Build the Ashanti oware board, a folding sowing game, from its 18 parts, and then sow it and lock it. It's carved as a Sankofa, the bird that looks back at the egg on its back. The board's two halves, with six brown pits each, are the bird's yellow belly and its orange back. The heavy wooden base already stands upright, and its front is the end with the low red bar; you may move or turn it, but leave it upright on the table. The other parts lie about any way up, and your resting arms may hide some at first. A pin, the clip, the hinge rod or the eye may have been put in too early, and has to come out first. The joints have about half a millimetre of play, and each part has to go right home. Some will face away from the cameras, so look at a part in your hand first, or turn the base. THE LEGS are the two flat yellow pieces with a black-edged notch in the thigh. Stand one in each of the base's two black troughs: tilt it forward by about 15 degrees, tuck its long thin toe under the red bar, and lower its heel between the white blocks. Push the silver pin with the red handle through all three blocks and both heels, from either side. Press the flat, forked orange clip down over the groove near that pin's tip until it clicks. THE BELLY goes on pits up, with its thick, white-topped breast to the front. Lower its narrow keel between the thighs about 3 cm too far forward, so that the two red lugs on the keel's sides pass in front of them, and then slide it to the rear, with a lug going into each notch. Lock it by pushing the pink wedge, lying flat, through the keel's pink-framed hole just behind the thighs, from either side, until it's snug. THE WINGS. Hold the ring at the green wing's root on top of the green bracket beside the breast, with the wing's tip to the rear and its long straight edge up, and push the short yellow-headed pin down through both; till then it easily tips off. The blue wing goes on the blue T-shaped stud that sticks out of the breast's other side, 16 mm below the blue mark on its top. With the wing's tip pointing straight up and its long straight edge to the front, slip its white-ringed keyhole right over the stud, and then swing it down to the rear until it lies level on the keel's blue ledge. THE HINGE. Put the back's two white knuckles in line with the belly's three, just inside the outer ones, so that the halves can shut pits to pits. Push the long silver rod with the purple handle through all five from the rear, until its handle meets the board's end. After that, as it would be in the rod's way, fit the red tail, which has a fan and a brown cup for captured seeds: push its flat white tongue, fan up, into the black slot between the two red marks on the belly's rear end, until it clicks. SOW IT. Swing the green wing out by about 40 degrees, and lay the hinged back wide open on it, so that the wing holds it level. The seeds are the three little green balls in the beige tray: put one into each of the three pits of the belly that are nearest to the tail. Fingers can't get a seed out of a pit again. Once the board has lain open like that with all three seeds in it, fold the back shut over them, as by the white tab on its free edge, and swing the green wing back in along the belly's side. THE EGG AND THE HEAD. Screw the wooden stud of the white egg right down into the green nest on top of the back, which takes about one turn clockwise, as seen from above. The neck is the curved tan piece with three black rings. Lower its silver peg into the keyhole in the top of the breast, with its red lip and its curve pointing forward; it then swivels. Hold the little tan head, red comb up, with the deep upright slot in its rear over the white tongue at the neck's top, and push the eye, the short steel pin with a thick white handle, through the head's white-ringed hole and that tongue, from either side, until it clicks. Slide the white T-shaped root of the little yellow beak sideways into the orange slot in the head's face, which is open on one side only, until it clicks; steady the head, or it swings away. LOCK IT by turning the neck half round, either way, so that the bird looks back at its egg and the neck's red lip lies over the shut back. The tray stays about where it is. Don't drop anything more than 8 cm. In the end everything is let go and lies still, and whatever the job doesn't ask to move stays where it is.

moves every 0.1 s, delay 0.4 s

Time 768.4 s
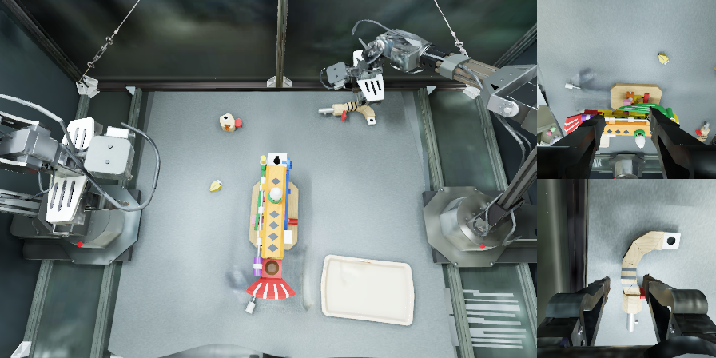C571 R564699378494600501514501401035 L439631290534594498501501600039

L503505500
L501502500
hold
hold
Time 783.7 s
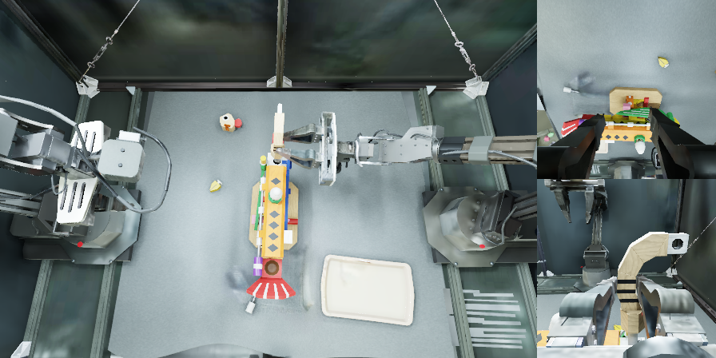C571 R504650321400499506506501600020 L441634290531595499501501600039

R500508500
R500510500
R500507500
R500505500
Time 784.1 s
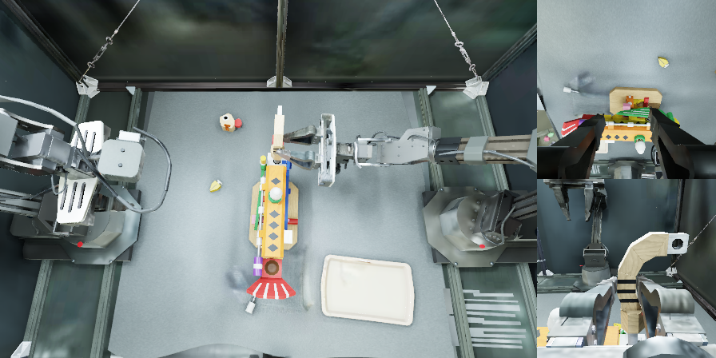C571 R504652321400498506506501600020 L441634290531595499501501600039

hold
hold
hold
hold
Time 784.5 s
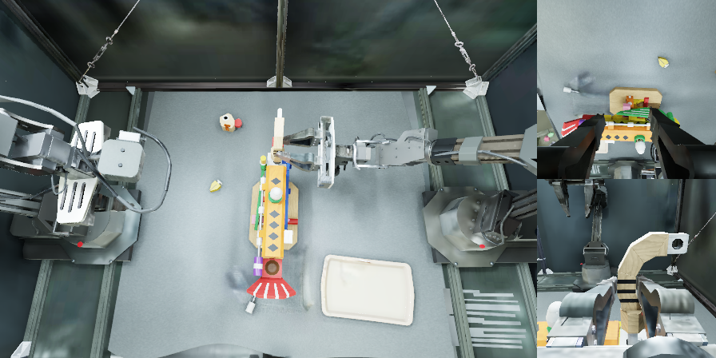C571 R505654321400498506506502600020 L441634290531595499501501600039

hold
hold
R500504501
R500508501
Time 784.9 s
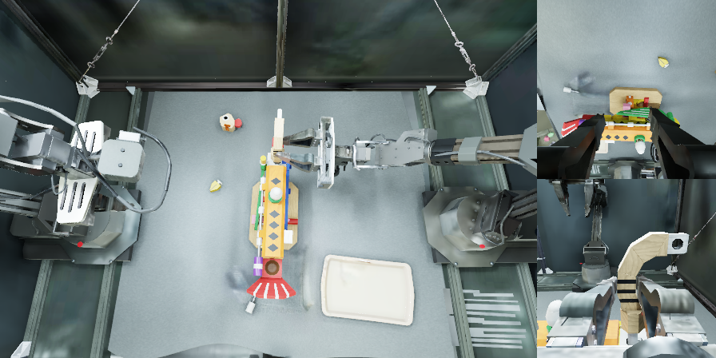C571 R504654320400498506506501600020 L441634290531595499501501600039

R500510500
R501510500
R500507500
R500506500
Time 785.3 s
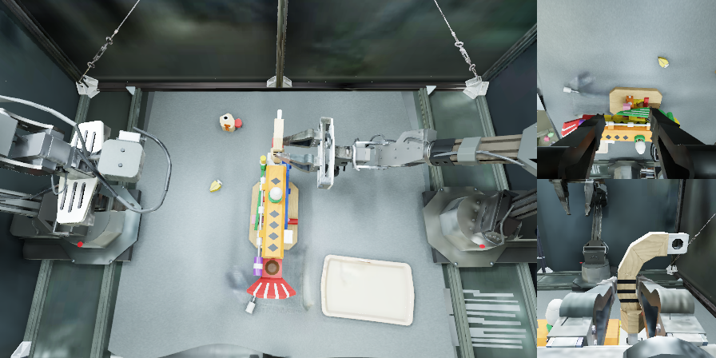C571 R504655320400499506506501600020 L441634290531595499501501600039

R500507499
R500506500
R501507500
R501508500499499500490
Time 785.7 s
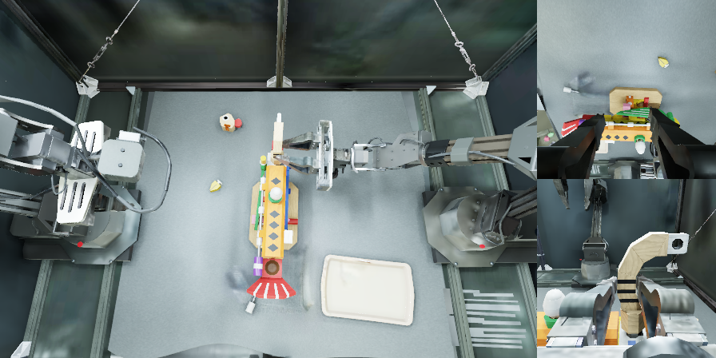C571 R504658320400499506506500600020 L441634290531595499501501600039

R501507500
R501506500
R500507500
R501506500
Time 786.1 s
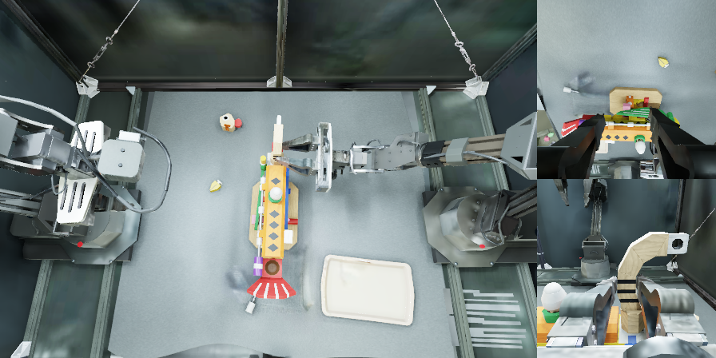C571 R504660320400498506506501600020 L441634290531595499501501600039

R501506500
R500506500
R500506499
R500505500
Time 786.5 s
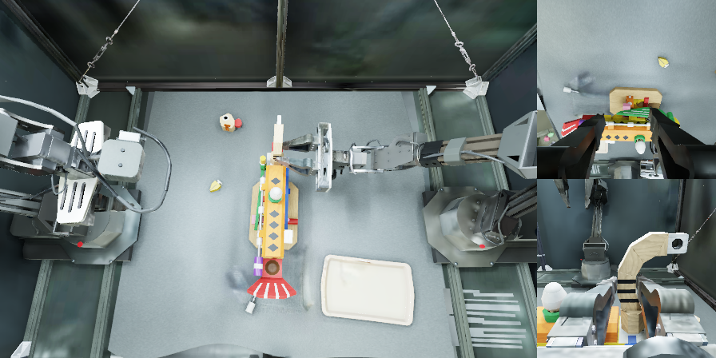C571 R504660320400497506506501600020 L441634290531595499501501600039

R500505500
R500505500
R500505500
R500505500
R500505500
R500505500
R500503500
R500505500
R500504500
R500502500
R500501499500500500490
R500501499500500500514
R500502499500500499512
R500501499500500499509
R500496499
R500494499
R500494499
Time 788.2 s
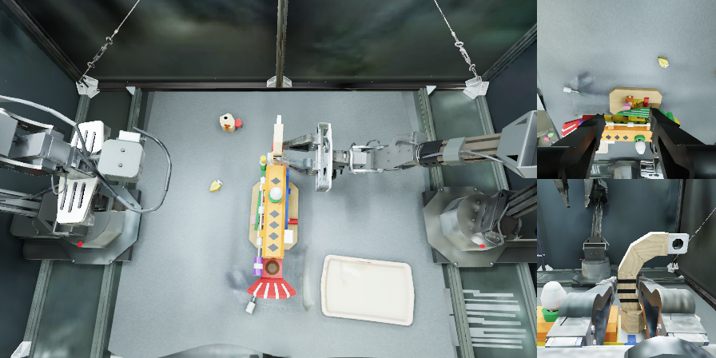C571 R504662321400499506506501600030 L441634290531595499501501600039

R505496500
R510496501502500501500
R513497501
R514496501
R512496500
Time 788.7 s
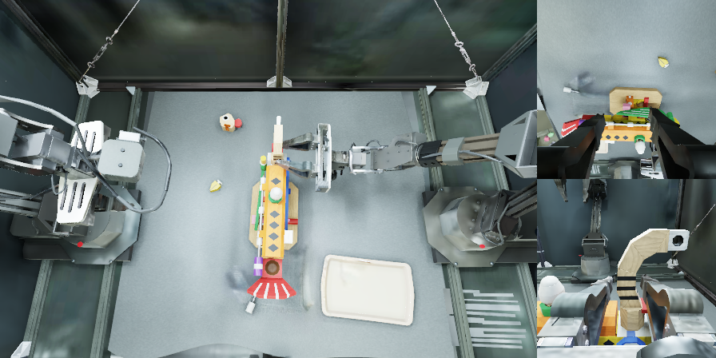C571 R505662320400499506506501600030 L441634290531595499501501600039

R509496500
R508497499
R508496500
R508497499
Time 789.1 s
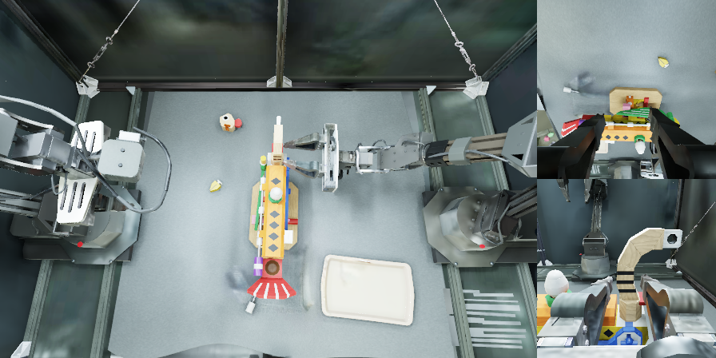C571 R509662321400499506506500600030 L441634290531595499501501600039

R509497501
R507498500
R504497500
R501497500
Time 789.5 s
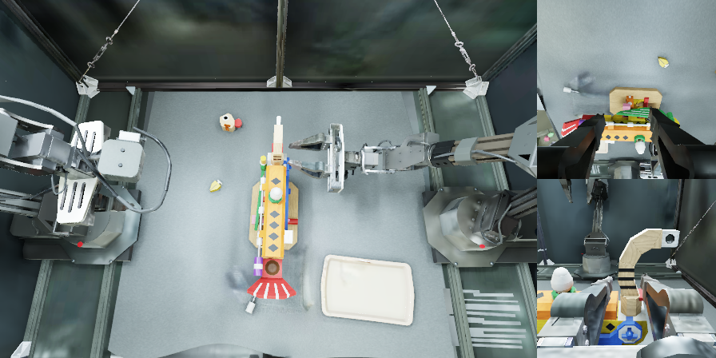C571 R512662321400499506506500600030 L441634290531595499501501600039

R501498500
R500498500
R500498500
hold
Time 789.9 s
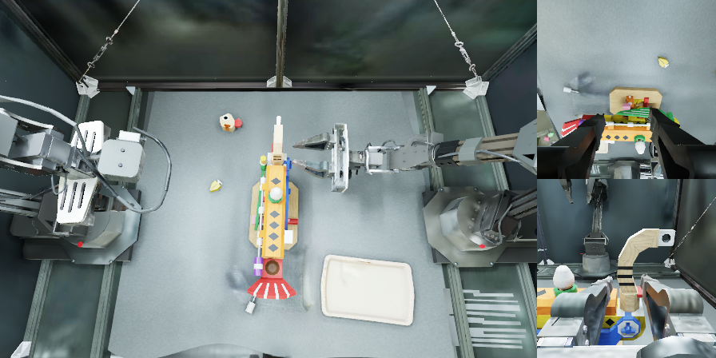C571 R513662321400499506506500600030 L441634290531595499501501600039

hold
hold
hold
hold
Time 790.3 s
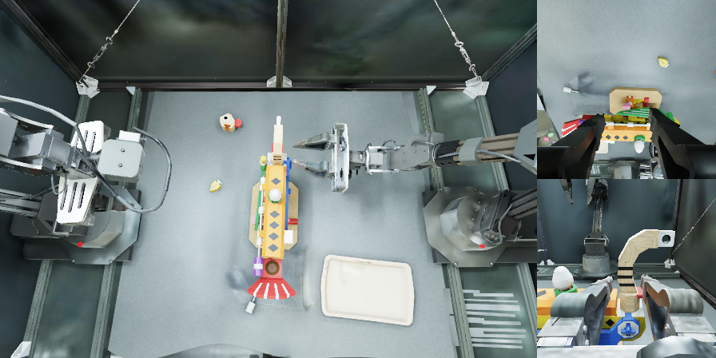C571 R513661321400499506506500600030 L441634290531595499501501600039

L501497502502501500500
L502492504503503500500
L505494507506506500500
L508497509508509500500
L511505512511512500500
L514509514513513500500
L515515515514515501500
L515519516515516503500
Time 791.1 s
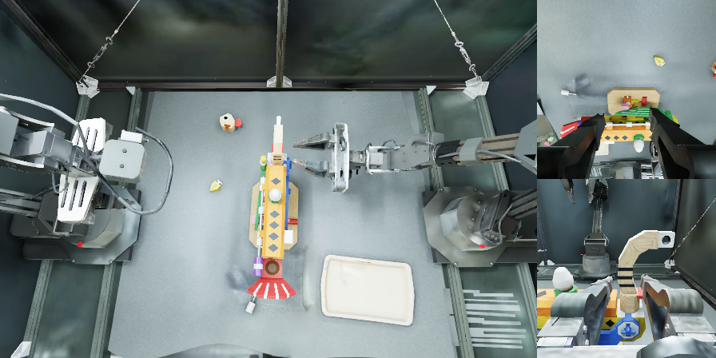C571 R514661321400499506506500600030 L442633292529596502507495600039

L515521516515516503500
L514521516515516504500
L513522515515517504500
L512522515515517504500
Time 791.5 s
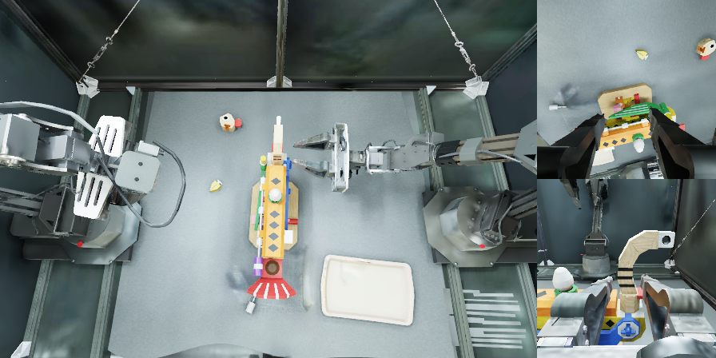C571 R514661321400499506506500600030 L447638298529595513524480595039

L511522514514517505500
L510521513514517505500
L510521513514517505500
L510520511514517505500
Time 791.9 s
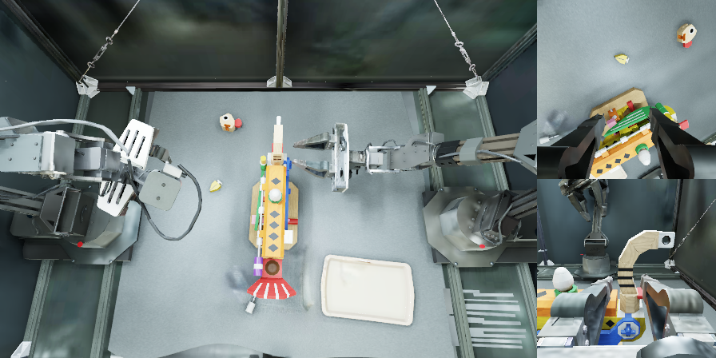C571 R514661321400498506506500600030 L452646304528593525547464581039

L509520511514517505500
L508520510513517506500
L508520510513518506500
L508519509513518506500
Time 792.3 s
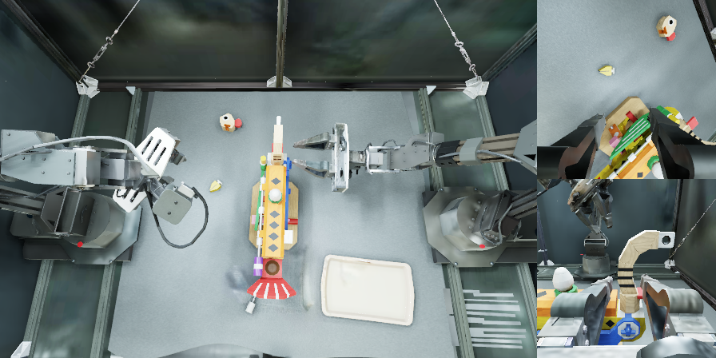C571 R514661321400498506506500600030 L455652309528590533562457565039

L508519508513518506500
L507519506512518507500
L506520506512518507500
L506520505512518507500
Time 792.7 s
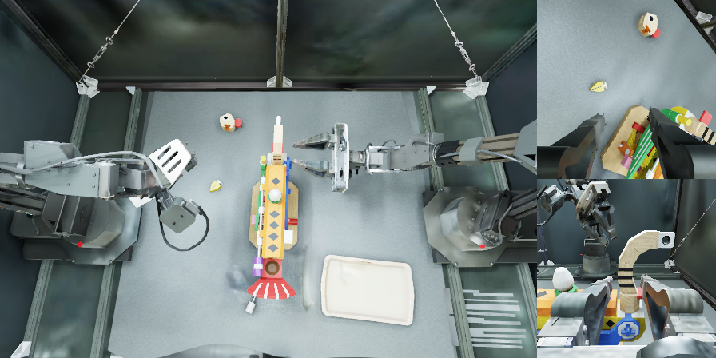C571 R514661321400498506506500600030 L458660313529587541578454543039

L506519504511518507500
L505519503511518507500
L504520502511518507500
L503521501510519508500
